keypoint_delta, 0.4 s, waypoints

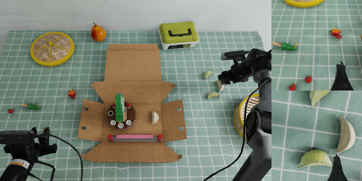R 398 764 458, -4 98 20, 99 0 16, 46. L -303 647 199, 0 52 85, 100 0 0, 35. Camera 851, 0 88 47, 100 0 0

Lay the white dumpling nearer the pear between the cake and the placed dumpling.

R498531509498499506508499499 L500500500504500500495500500
